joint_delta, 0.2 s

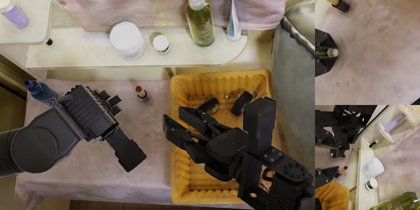R joints 1 -74 51 -129 -75 -9 0, 338 -82 160, 55 76 -34, 54 -64 -54, 35. L joints -42 32 -82 -107 -69 26 -92, 384 106 27, 26 23 -94, -66 75 0, 16. Camera 144 -202 866, 29 21 -93, 6 -98 -20

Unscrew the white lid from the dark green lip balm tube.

R500500500500500500500501 L501507467477488559487496
